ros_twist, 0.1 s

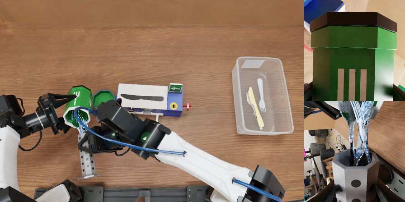R 149 162 235, -16 83 -53, 15 -51 -85, 37. L 278 218 213, 50 -81 -30, 57 4 82, 72. Camera 53 -32 861, 35 1 -94, -1 -100 -1

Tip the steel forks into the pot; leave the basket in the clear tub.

right_twist: {linear: {x: -0.005, y: -0.002, z: 0.001}, angular: {x: 0.00, y: 0.00, z: 0.00}}
right_gripper: {position: 0.000}
left_twist: {linear: {x: -0.003, y: 0.000, z: -0.004}, angular: {x: 0.00, y: 0.00, z: 0.00}}
left_gripper: {position: 0.031}
